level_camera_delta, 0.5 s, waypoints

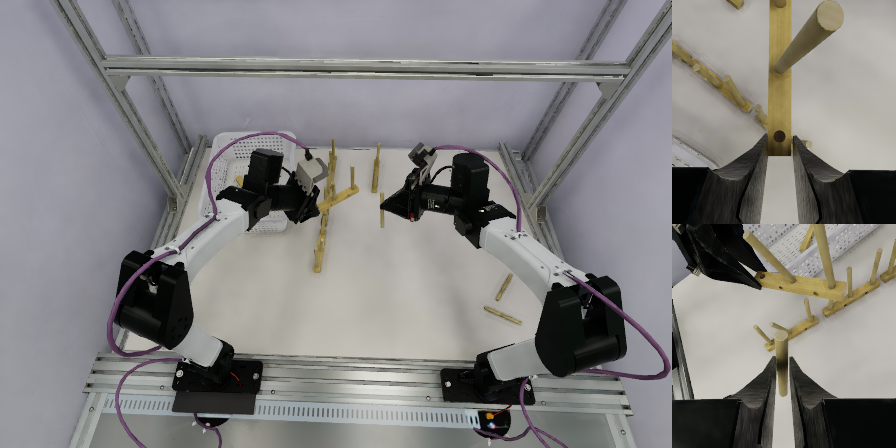R 105 677 515, -87 25 42, 48 33 81, 8. L -61 735 547, 70 56 44, 53 0 -85, 18. Camera 928, -1 83 56, 100 1 0

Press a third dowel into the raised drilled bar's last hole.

R434461489511511523492 L500500500500500500482
